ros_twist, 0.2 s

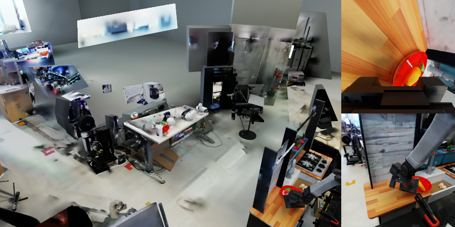R 442 60 134, 38 -44 -81, 59 -55 58, 34. Camera 295 1574 1551, 62 -62 -49, -71 -71 0

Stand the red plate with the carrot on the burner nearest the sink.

twist: {linear: {x: 0.002, y: 0.001, z: 0.000}, angular: {x: 0.00, y: 0.00, z: 0.00}}
gripper: {position: 0.034}
